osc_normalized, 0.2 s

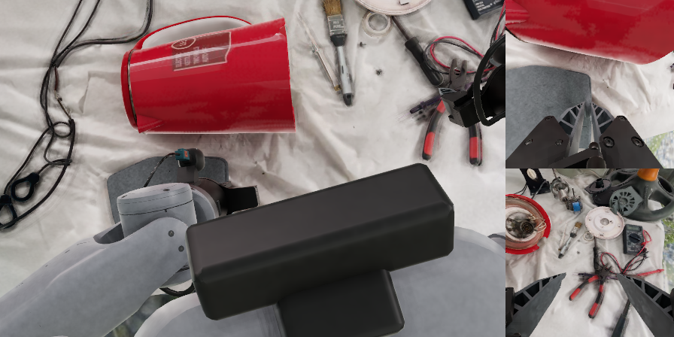R 253 -318 158, 54 10 -84, 24 -97 3, 78. L 202 39 69, 26 -26 -93, -15 -96 23, 9. Camera 48 36 985, 19 -5 -98, -27 -96 0

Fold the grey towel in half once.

[0.000, 0.000, 0.000, 0.000, 0.000, 0.000, -1.00, 0.000, 0.023, 0.049, -0.008, -0.027, 0.011, 1.00]
